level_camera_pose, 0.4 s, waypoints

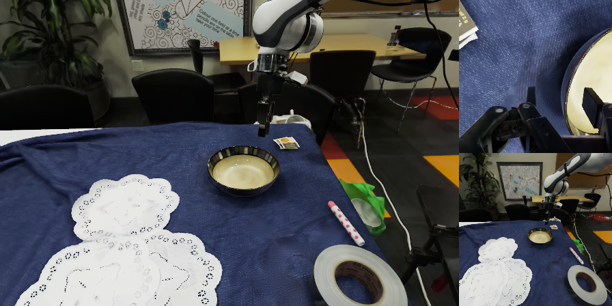R 97 380 667, -11 94 -34, -31 -35 -88, 50. Camera 479, -1 56 83, 100 2 0
R524595417489594466469465412050

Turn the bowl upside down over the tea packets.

R520595415482590461462457418050
